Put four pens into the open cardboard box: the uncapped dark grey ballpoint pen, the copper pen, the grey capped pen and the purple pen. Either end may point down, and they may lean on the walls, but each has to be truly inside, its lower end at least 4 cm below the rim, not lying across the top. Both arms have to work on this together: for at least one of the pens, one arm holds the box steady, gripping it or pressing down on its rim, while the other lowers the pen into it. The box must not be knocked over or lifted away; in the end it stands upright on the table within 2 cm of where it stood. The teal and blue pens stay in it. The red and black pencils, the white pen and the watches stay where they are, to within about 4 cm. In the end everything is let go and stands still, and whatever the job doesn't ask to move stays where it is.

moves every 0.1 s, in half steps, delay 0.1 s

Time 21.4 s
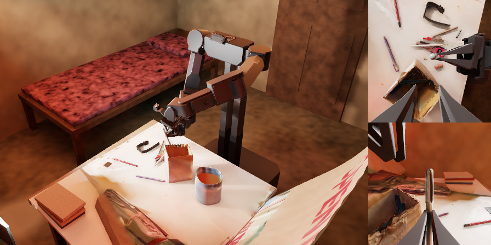C535 R479770608445499416416506554007e499778722 L483753597481593531551483584031e560680597

R506466489494496505494 L491494529514484504500
R493460493493498507494 L494494527514486504500
R492472497494500505494 L493492522514484504500
R497482500 L493492522514482504500
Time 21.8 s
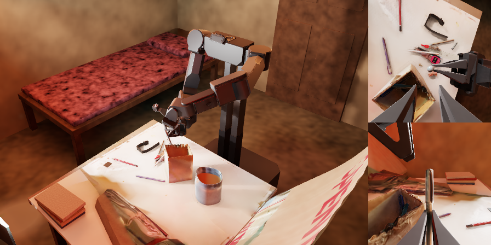C535 R480769606446498416416506553007e498778721 L482751599474590535538476589031e563680595

R499490499 L497496521511490503500
R501492499 L500498518507500502500
R501494499e487494498 L498500513
Re489496499 L498502510
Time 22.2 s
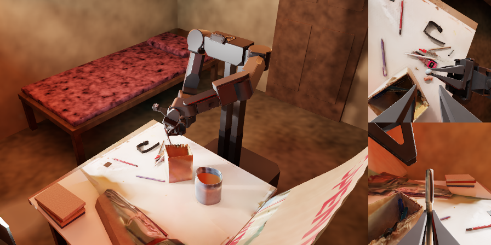C535 R479767607446496416416506554007e497777721 L481750601470587538533472590031e565680594

L498502510
L498502510
L500502508
L500500508
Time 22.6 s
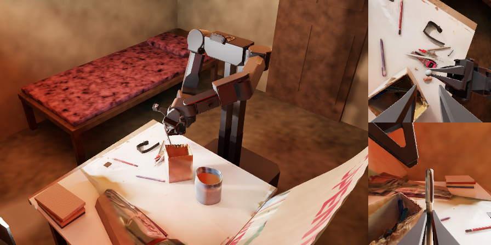C535 R479767606447496416415505553007e496777720 L481750601470587538533472590031e565680594

L498500507
L498500504
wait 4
L493518507
L487532512
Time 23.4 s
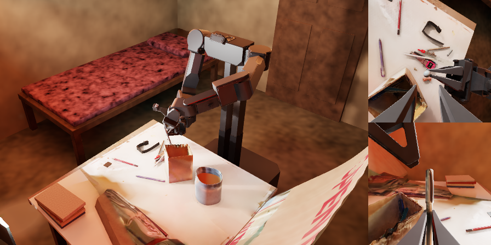C535 R479767606447496415415505553007e496777720 L481751602469587539533471590031e565681594

L488532511
L488526511
L489520499
L490522498
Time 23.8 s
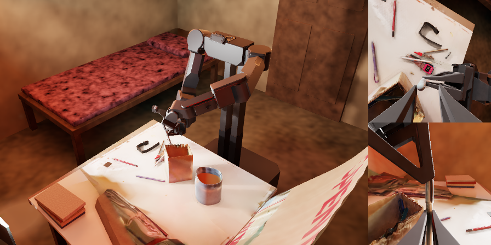C535 R479767606447496415415505553007e496777720 L479755606470586541534470589031e563684595

L492522500
L493518498
L493516495
L493516495
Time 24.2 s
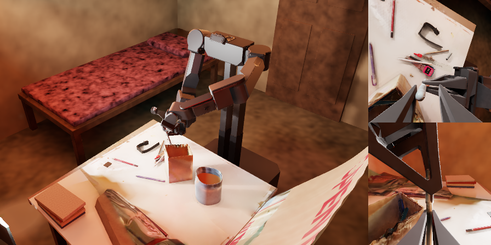C535 R479767606447496415415505553007e496777720 L478758607469586541534470589031e562685595

L492518497
L492514497
L495510494
L498506491
